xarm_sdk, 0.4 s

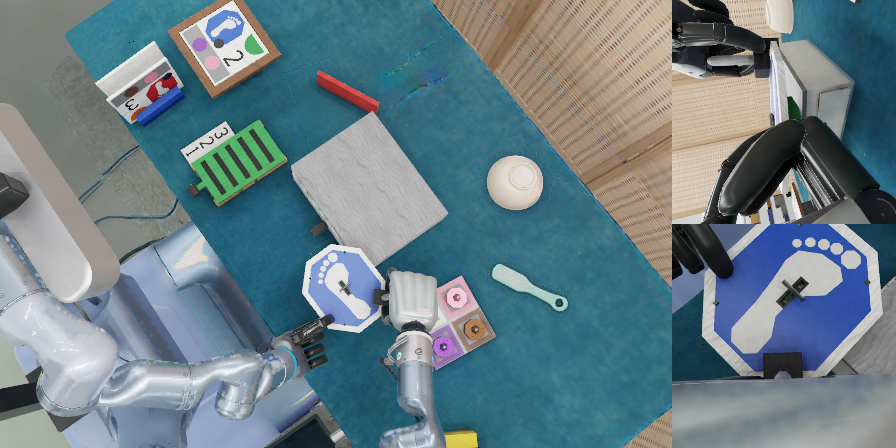R 406 -170 136, -41 35 -84, 69 73 -3, 27, tips -21 90 118, -41 111 145, -39 76 93, -50 75 74, -64 75 60. L 306 -140 136, 93 28 -23, -25 5 -97, 6, tips 8 98 112, 33 102 143, 30 71 85, 43 79 70, 57 75 56. Camera 304 -154 1217, 10 14 -99, 82 -58 0
right.set_servo_cartesian([406.4, -170.5, 136.3, -178.2, -32.5, 135.6])
right.set_gripper_position(217)
right.move_thumb(-21.2, 90.1, 117.6)
right.move_index(-40.8, 111.2, 144.5)
right.move_middle(-39.1, 75.9, 92.7)
right.move_ring(-50.3, 75.3, 73.7)
right.move_little(-64.1, 75.0, 59.5)
left.set_servo_cartesian([305.6, -139.7, 135.8, -103.2, 6.8, -74.8])
left.set_gripper_position(47)
left.move_thumb(8.1, 97.7, 111.8)
left.move_index(32.7, 101.7, 143.2)
left.move_middle(29.6, 71.4, 85.3)
left.move_ring(42.5, 78.6, 69.8)
left.move_little(56.5, 74.9, 56.3)

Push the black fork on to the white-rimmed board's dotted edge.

right.set_servo_cartesian([410.7, -172.7, 136.0, -178.4, -32.4, 136.4])
right.set_gripper_position(72)
right.move_thumb(-21.5, 89.7, 118.3)
right.move_index(-40.9, 111.8, 144.7)
right.move_middle(-39.1, 75.9, 92.6)
left.set_servo_cartesian([308.1, -140.6, 137.0, -102.8, 6.5, -75.0])
left.set_gripper_position(0)
left.move_thumb(8.3, 97.5, 112.3)
left.move_index(32.7, 101.8, 143.2)
